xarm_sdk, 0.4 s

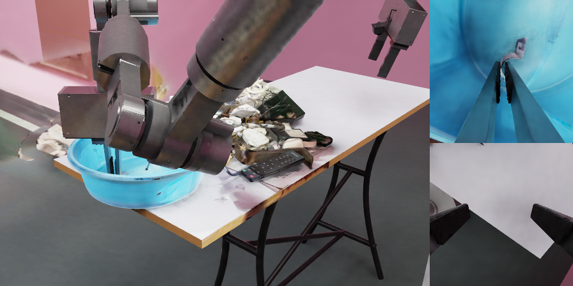R 407 -426 146, 29 1 -96, 63 -75 18, 94. L 580 291 31, 0 1 -100, -73 -68 -1, 6. Camera -113 776 467, 61 -68 -40, -74 -67 0
right.set_servo_cartesian([406.7, -426.4, 146.3, 169.1, -13.2, 42.3])
right.set_gripper_position(848)
left.set_servo_cartesian([579.8, 290.6, 31.4, -179.7, 0.2, -47.1])
left.set_gripper_position(51)

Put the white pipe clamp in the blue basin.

right.set_servo_cartesian([406.7, -426.5, 146.3, 169.1, -13.2, 42.3])
right.set_gripper_position(847)
left.set_servo_cartesian([579.6, 289.0, 22.6, -179.1, 0.0, -47.5])
left.set_gripper_position(238)
